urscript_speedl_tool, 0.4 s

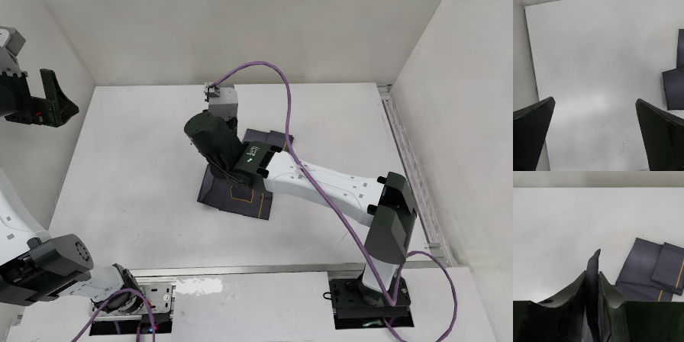R -91 574 454, -18 30 94, 98 11 16, 11. L -411 460 424, 18 51 84, 98 -2 -20, 86. Camera 856, 1 87 50, 100 -1 0

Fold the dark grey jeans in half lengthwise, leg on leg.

speedl(in_tool([-0.067, -0.057, 0.024, -0.10, 0.03, -0.70]), a=5) # right
rq_move(255) # right
speedl(in_tool([0.000, 0.000, 0.000, 0.00, 0.00, 0.00]), a=5) # left
rq_move(2) # left
